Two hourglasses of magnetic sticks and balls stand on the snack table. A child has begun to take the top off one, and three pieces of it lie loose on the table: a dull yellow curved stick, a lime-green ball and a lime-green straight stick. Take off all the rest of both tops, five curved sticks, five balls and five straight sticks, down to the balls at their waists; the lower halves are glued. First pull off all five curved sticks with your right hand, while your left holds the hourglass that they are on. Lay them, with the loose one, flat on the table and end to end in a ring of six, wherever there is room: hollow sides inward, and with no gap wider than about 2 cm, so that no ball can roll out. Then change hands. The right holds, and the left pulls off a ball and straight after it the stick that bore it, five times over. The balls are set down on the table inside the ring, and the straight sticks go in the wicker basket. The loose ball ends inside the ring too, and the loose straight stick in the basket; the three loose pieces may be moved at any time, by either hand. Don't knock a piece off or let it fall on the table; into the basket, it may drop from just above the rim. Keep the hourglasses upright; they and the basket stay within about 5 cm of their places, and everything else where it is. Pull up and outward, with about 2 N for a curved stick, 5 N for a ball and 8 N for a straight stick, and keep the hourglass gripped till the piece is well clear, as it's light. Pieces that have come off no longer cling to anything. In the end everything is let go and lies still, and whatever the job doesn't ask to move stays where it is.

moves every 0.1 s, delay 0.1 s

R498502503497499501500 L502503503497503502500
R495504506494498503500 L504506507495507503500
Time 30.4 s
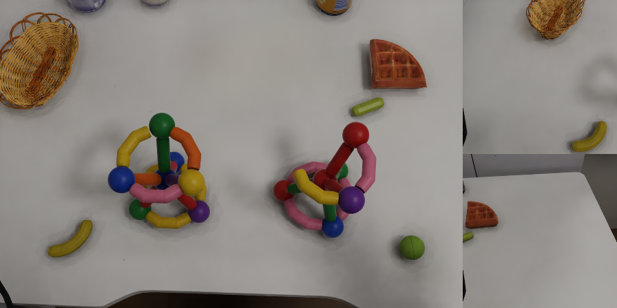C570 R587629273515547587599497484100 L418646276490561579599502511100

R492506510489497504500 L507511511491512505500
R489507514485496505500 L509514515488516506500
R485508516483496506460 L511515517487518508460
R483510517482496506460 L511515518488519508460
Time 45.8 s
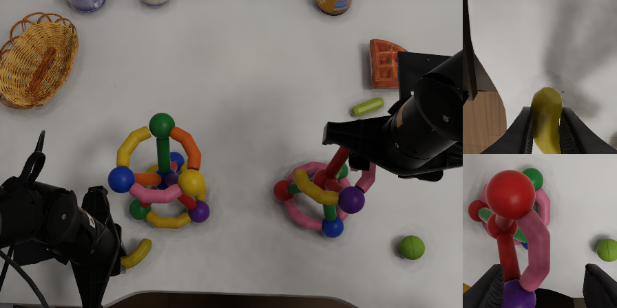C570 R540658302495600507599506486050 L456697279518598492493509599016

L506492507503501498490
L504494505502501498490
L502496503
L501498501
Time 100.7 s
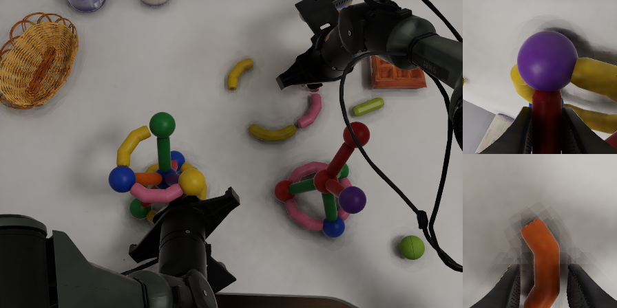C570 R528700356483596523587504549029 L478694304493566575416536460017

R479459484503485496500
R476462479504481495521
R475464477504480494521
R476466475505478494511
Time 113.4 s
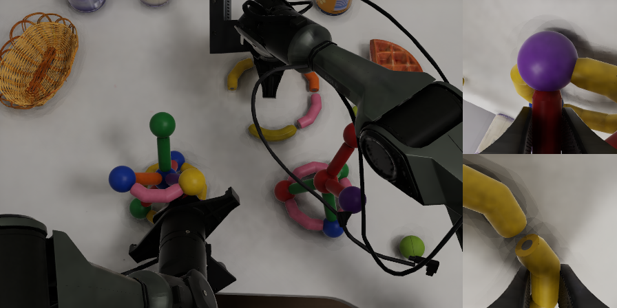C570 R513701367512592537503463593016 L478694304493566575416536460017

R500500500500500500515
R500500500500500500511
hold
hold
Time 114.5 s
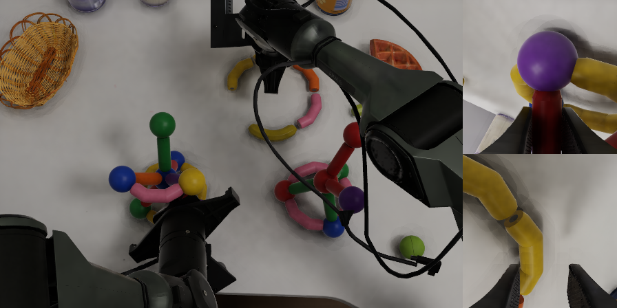C570 R513695366512592537504463593034 L478694304493566575416536460017

R478464468493499507510
R477467464492499507500
R478469462492499507500
R480470462492499508500
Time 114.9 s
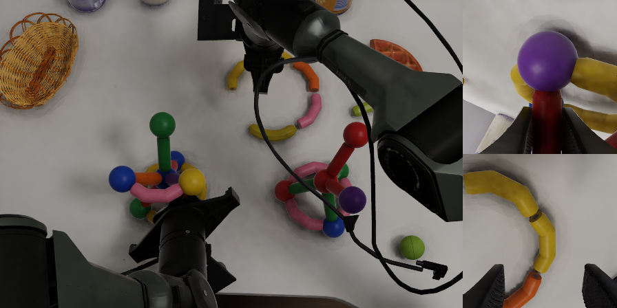C570 R508684358506595531507468595049 L478694304493566575416536460017

R480470462492499508500
R481470462492499509500
R481469461492499509500
R481469460492498509500
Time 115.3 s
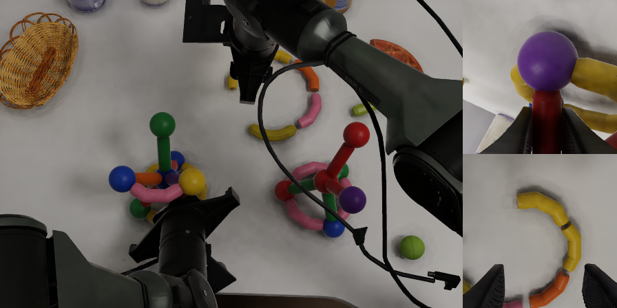C570 R502676349498597525510475596049 L478694304493566575416536460017

R481469460491498509500
R482470459491498509500
R482471458491498510500
R482472457491498510500
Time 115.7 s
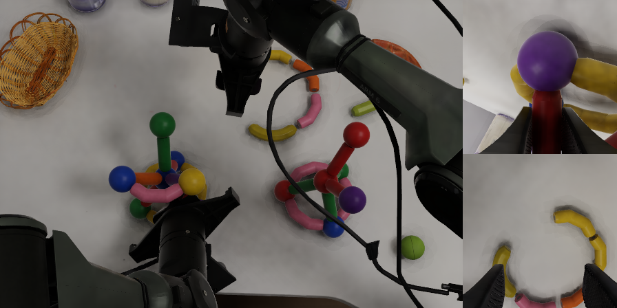C570 R496667338488598518512483598049 L478694304493566575416536460017

R482473457491497510500
R481474456490497509500
R481476455490497509500
R481478454489497508500
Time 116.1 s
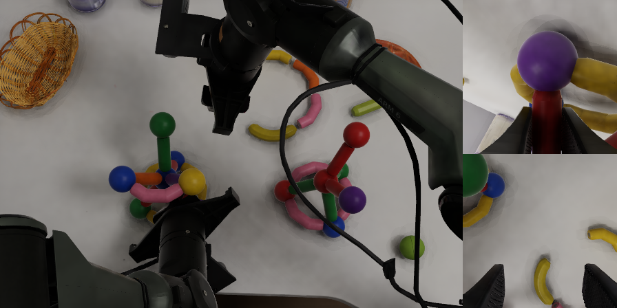C570 R491660327478597510512492599049 L478694304493566575416536460017

R481481453489496508500
R481483452488496508500
R481487451488496507500
R481491450488496506500
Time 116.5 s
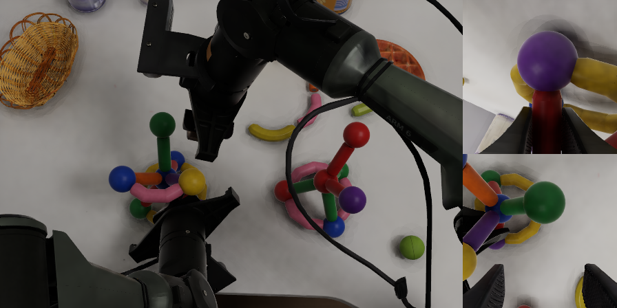C570 R485655315470595500509503600049 L478694304493566575416536460017

R480497451488496505500
R481501453488495504500
R485499466492496504500
R486505475494498503500
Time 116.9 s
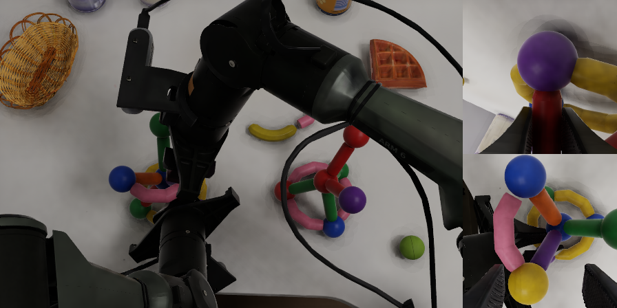C570 R479656302466593488506515599049 L478694304493566575416536460017

R486510481496499503500
R487509484497499502500
R488511487498499502500
R489512490
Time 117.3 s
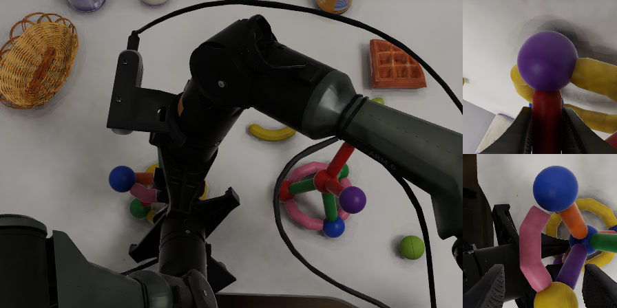C570 R476659298465593485504518598049 L478694304493566575416536460017

R490512491
R491510492
R492508492
R492506492
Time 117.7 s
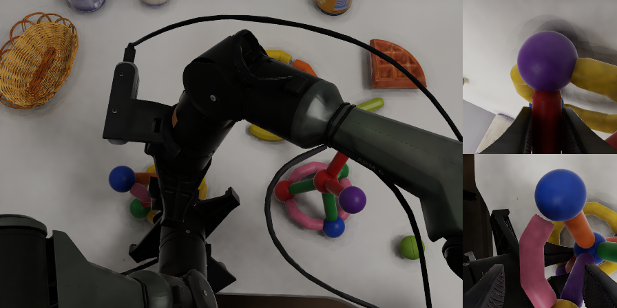C570 R475663297465593485505518598049 L478694304493566575416536460017

R492506492
R492507492
R493506492
R494503493
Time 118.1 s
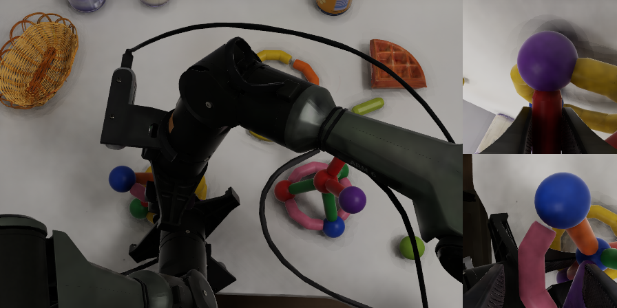C570 R473666296465592485505518598049 L478694304493566575416536460017

R495501493
R495499493
R496499493
R496499493
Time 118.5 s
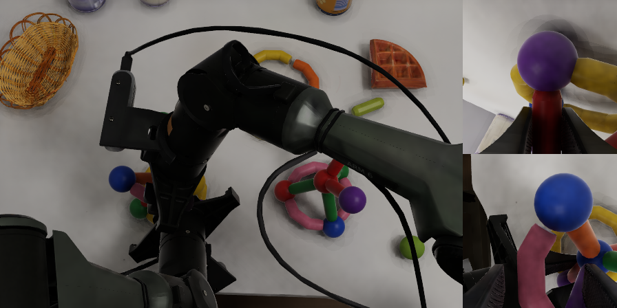C570 R473666296465592485505518598049 L478694304493566575416536460017

R497499495
R498499497
hold
hold
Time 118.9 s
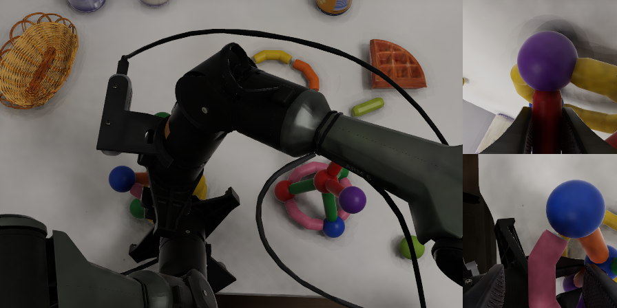C570 R472666295464592484504519598049 L478694304493566575416536460017

hold
hold
R499500500
R499500499
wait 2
R500500500500500500460
R500500500500500500460
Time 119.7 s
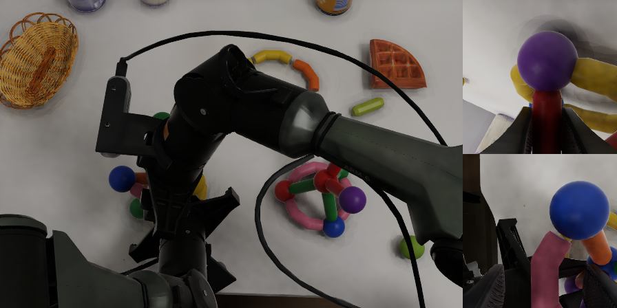C570 R472666294464592483504519598042 L478694304493566575416536460017

R500500500500500500472
R500500500500500500491
R500500500500500500492
R500500500500500500492
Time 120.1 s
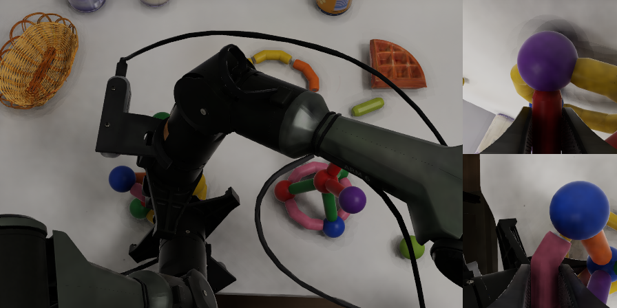C570 R472666294464592483504519598016 L478694304493566575416536460017

R500498499
R500496498
R500495497
R500494496
R500489494
R500485492
R501475489
R501466487
R503472492
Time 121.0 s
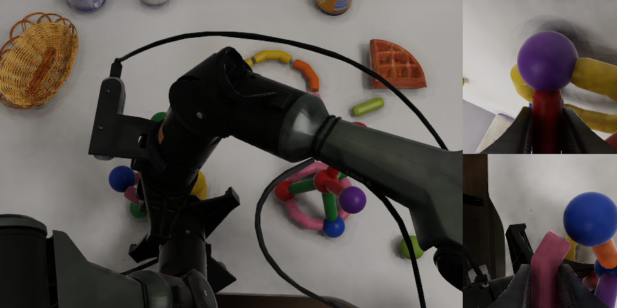C570 R470663292463591483504520598016 L478694304493566575416536460017

R504482496
R505492499
R504496501
R504495501
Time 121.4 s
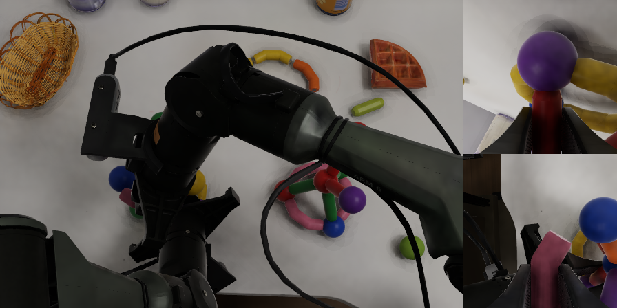C570 R471658290464591483504520598016 L478694304493566575416536460017

R504495501
R503496501
R502496500
R501498500
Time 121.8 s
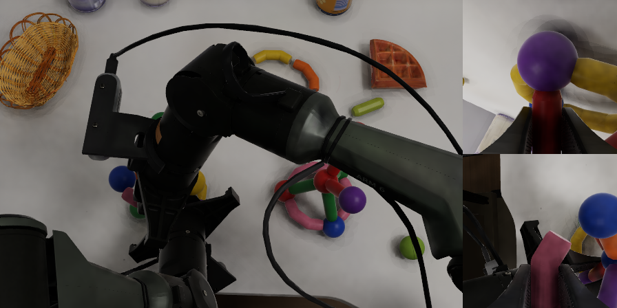C570 R471657290464592483504520598016 L478694304493566575416536460017

hold
hold
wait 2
R502498506501504501490
R504495511503509502490
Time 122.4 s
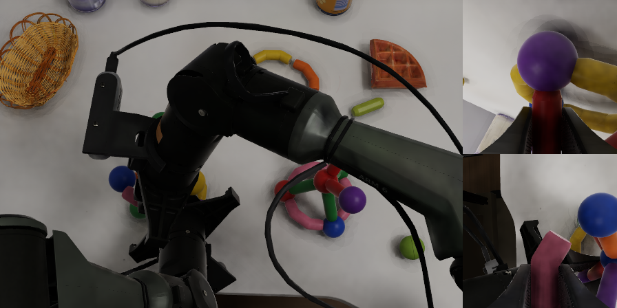C570 R472657290464592483504519598016 L478694304493566575416536460017

R508492520505515503490
R510490528507520504490
R514492534508523504490
R517494539508524504490
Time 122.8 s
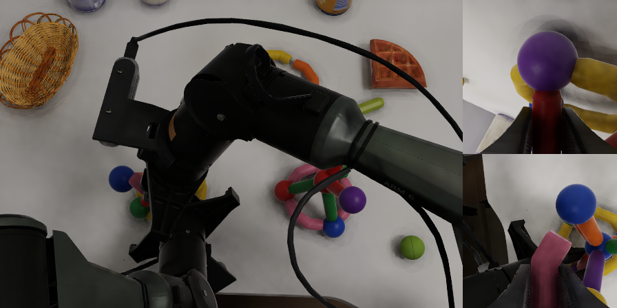C570 R474653294461592493517514597016 L478694304493566575416536460017

R520499541507525504490
R522503542506525503490
R523509541504524502490
R524513540503523502490
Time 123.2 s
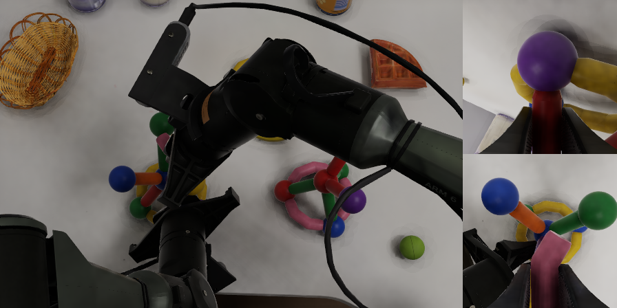C570 R481653305460591510542508590016 L478694304493566575416536460017

R523518538502521502490
R522520537502520501490
R519523536500519501490
R518527535499518501490
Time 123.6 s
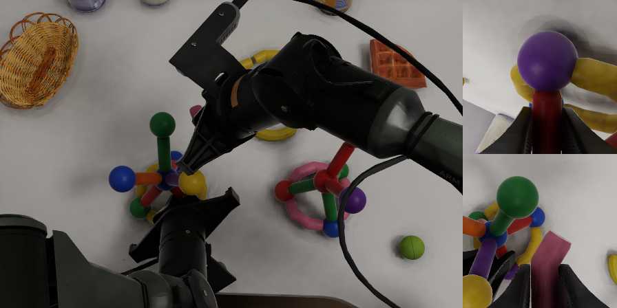C570 R489658315463591521561507579016 L478694304493566575416536460017

R515533534498517500490
R514538533497517500490
R510539532496516501490
R508540531495515502490
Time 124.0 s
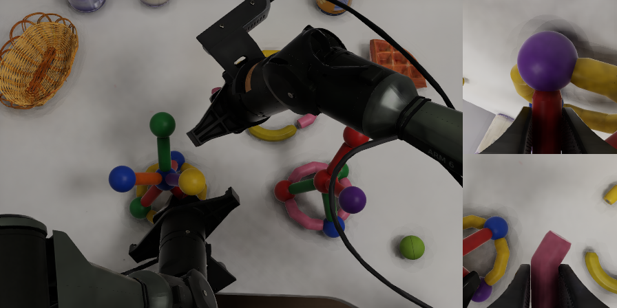C570 R494666325467591525575509565016 L478694304493566575416536460017

R505541530495514502490
R502540529496513503490
R498539528496513504490
R497539527496513505490
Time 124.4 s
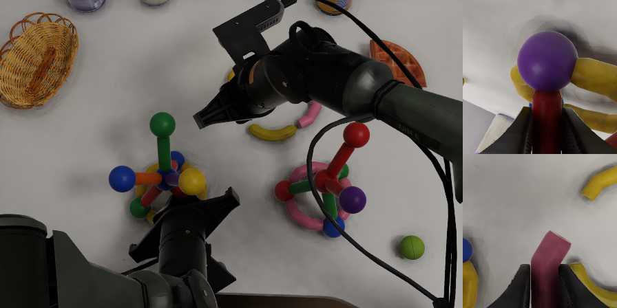C570 R497679333471592524583512554016 L478694304493566575416536460017

R496537523497511505490
R496534519498509505490
R496529516498507504490
R498519512499505503490
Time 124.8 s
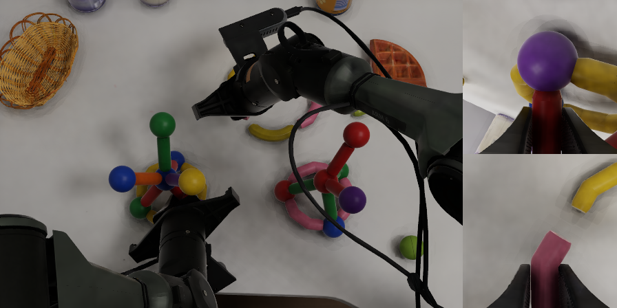C570 R496691338470593524588517544016 L478694304493566575416536460017

R499516509500504503490
R499515507501502502490
R500516507
R501517505
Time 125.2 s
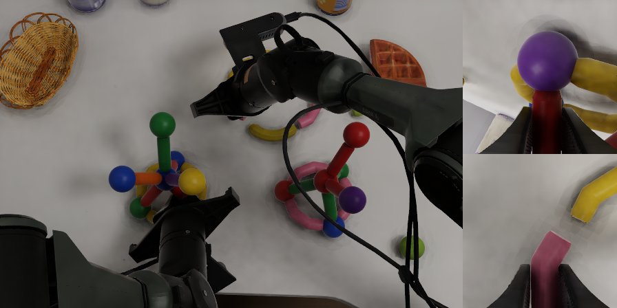C570 R495695340469592524589519542016 L478694304493566575416536460017

R502517504
R502516504
R503516504
R503516503
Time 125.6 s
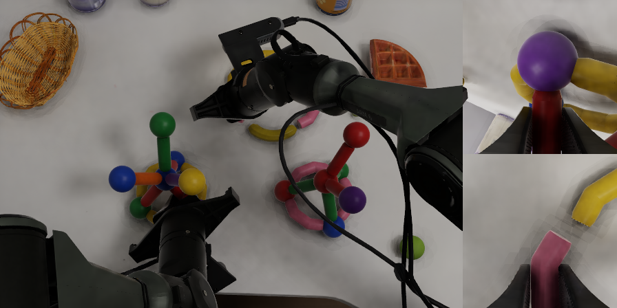C570 R494698340469592524589519542016 L478694304493566575416536460017

R503513503
R503510502
R504508502
R503507502
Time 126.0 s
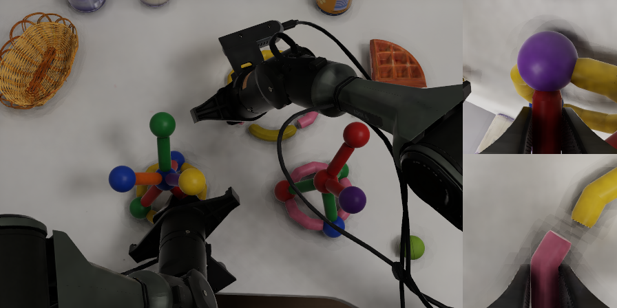C570 R494700340469592524589519542016 L478694304493566575416536460017

R503507502
R503507503
R503506502
R503504501
R501502500
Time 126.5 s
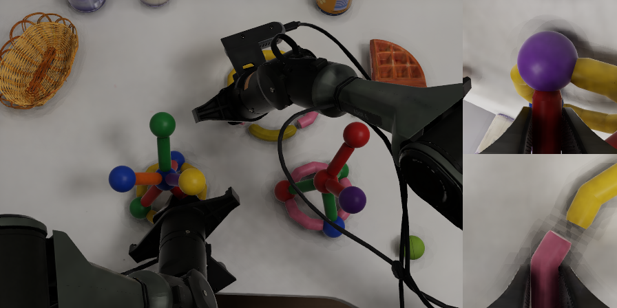C570 R495701341469592525589519541016 L478694304493566575416536460017

hold
hold
hold
R500500500500501500515 L500500500500500500521
R500500500500501500515 L500500500500500500521
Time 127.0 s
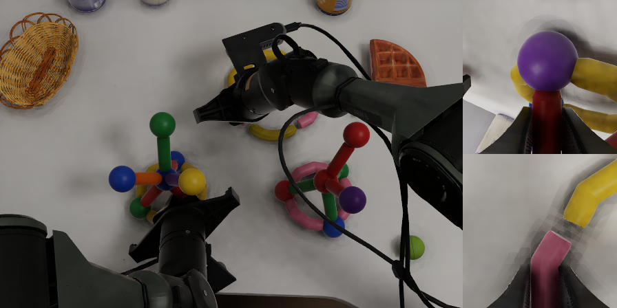C570 R495701341469592525589519541017 L478694304493566575416536460020

R500500500500501500511 L500499501500500500514
L498494504
L498494504
L498494503
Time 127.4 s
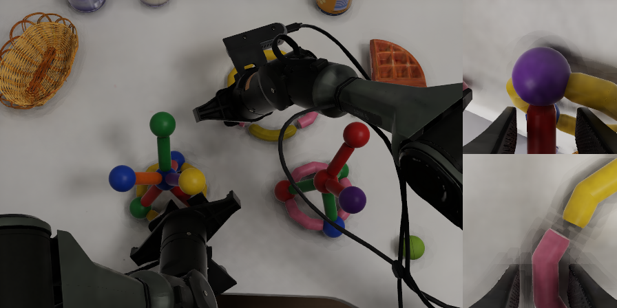C570 R495701341469592525590520540030 L479696303494568573415535460036

R500491500 L499494503
R501482500 L499495502
R502470498501496499500 L500497501
R502458496503493498500 L500498501
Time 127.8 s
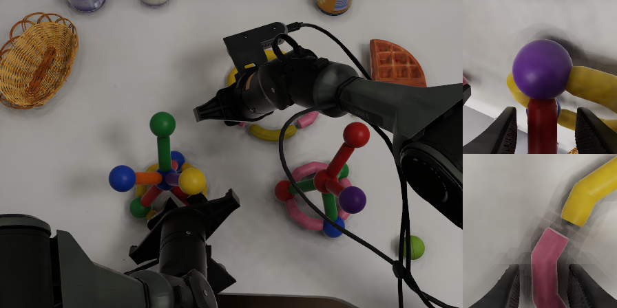C570 R496700341469592525590519540030 L478695303493567574416535460036

R504454492505487495507
R506454489508483492507
R506460484508479489500 L501496496
R506466481508478488500 L501492491
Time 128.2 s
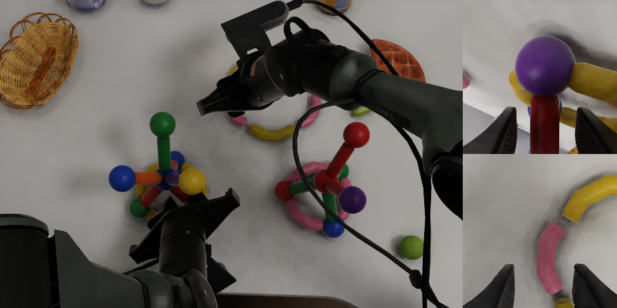C570 R497687340470592526585513551036 L478694304493567574416536460036

R507473478507477487500 L501487485
R508477477507478487500 L501485480
R509480476507478486500 L501483476
R509482476507478486500 L501482474
